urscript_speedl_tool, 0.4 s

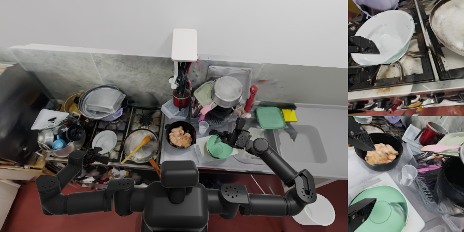R 272 1120 565, -39 79 48, 81 54 -23, 100. L -516 1321 545, 1 85 53, -23 51 -83, 24. Camera 1321, 1 84 54, 100 -1 0

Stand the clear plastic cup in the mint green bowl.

speedl(in_tool([0.000, 0.000, 0.000, 0.00, 0.00, 0.00]), a=5) # right
rq_move(19) # right
speedl(in_tool([-0.002, -0.015, -0.139, 0.00, 0.00, 0.00]), a=5) # left
rq_move(196) # left
